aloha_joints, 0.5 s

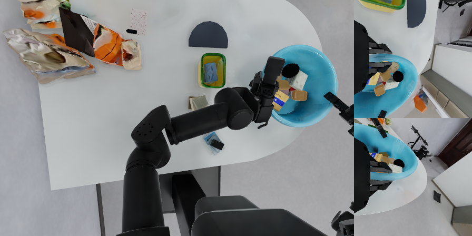R joints 22 -34 -45 -104 -75 69 5, 352 -483 141, 71 28 -65, -22 -79 -57, 23. L joints -41 5 -72 -89 89 16 58, 426 -203 141, 56 -45 -70, -24 -89 38, 25. Camera 290 216 837, -3 -13 -99, 1 -99 13
[-0.717, 0.095, -1.249, -1.558, 1.549, 0.285, 1.011, 0.23, 0.380, -0.590, -0.780, -1.808, -1.317, 1.206, 0.079, 0.21]

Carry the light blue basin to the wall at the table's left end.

[-0.721, 0.124, -1.236, -1.636, 1.578, 0.286, 1.074, 0.00, 0.367, -0.590, -0.813, -1.842, -1.385, 1.259, 0.017, 0.00]
